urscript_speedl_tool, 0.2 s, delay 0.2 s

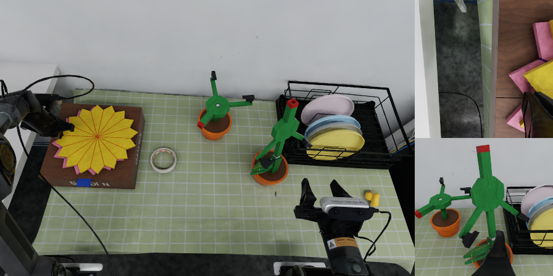R 301 566 194, 1 28 96, 100 1 -1, 58. L -413 781 412, 1 99 13, 100 0 -1, 0. Camera 893, 7 88 47, 100 -8 0

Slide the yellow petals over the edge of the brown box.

speedl(in_tool([0.000, 0.000, 0.000, 0.00, 0.00, 0.00]), a=5) # right
rq_move(107) # right
speedl(in_tool([0.000, 0.088, 0.001, 0.00, 0.00, 0.00]), a=5) # left
rq_move(255) # left
